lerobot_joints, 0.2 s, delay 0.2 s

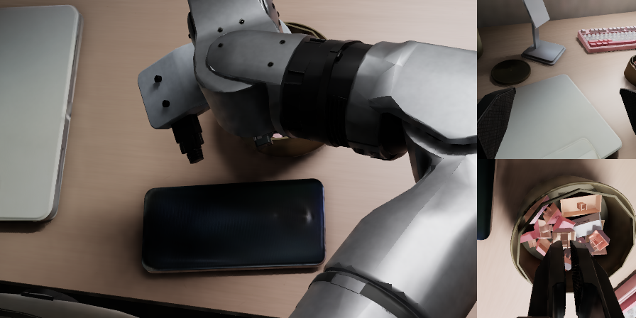R joints -77 -37 79 -11 -2 53 62, 278 -39 60, 15 9 -98, 88 44 17, 5. L joints 15 18 73 -38 -20 46 -82, 169 279 190, 90 -36 -26, -36 -93 3, 82. Camera 20 -212 708, 28 27 -92, 17 -96 -23
{"right_j1.pos": -77.4, "right_j2.pos": -36.9, "right_j3.pos": 78.6, "right_j4.pos": -11.2, "right_j5.pos": -2.5, "right_j6.pos": 52.9, "right_j7.pos": 61.7, "right_grip.pos": 6, "left_j1.pos": 14.8, "left_j2.pos": 18.3, "left_j3.pos": 73.0, "left_j4.pos": -38.4, "left_j5.pos": -20.3, "left_j6.pos": 45.9, "left_j7.pos": -82.3, "left_grip.pos": 100}

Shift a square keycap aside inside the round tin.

{"right_j1.pos": -74.7, "right_j2.pos": -38.1, "right_j3.pos": 77.1, "right_j4.pos": -15.5, "right_j5.pos": -2.4, "right_j6.pos": 59.1, "right_j7.pos": 59.0, "right_grip.pos": 0, "left_j1.pos": 14.8, "left_j2.pos": 18.3, "left_j3.pos": 73.0, "left_j4.pos": -38.4, "left_j5.pos": -20.3, "left_j6.pos": 45.9, "left_j7.pos": -82.3, "left_grip.pos": 100}
